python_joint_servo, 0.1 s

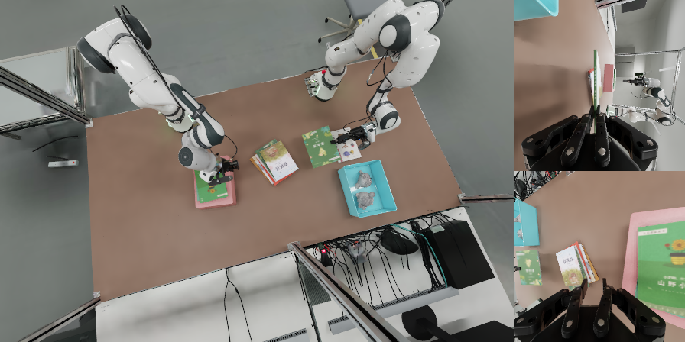R joints 9 -2 17 -135 36 141 2, 463 -231 223, 2 42 -91, -2 -91 -42, 33. L joints 8 18 6 -139 -74 99 68, 425 387 151, 3 -96 -28, 2 -28 96, 6. Camera 696 -162 1167, -20 5 -98, 24 97 0
right.servo_j([0.155, -0.038, 0.292, -2.355, 0.626, 2.456, 0.027])
right.gripper.move(0.033)
left.servo_j([0.134, 0.321, 0.105, -2.422, -1.288, 1.735, 1.189])
left.gripper.move(0.006)

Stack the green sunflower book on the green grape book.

right.servo_j([0.182, 0.092, 0.300, -2.181, 0.119, 2.354, 0.424])
right.gripper.move(0.034)
left.servo_j([0.228, 0.374, 0.193, -2.341, -1.113, 1.667, 1.214])
left.gripper.move(0.000)
